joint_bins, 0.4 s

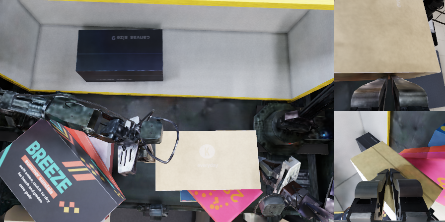R joints 79 -17 29 -47 109 59, -132 -290 261, 58 59 -57, -68 -4 -73, 0. L joints -10 -4 5 -16 48 -12, -139 9 286, -33 -60 -73, -91 1 40, 0. Camera -147 -29 989, 20 1 -98, 4 -100 0

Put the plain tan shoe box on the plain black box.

88 125 122 119 117 107 0 166 109 141 88 157 194 0
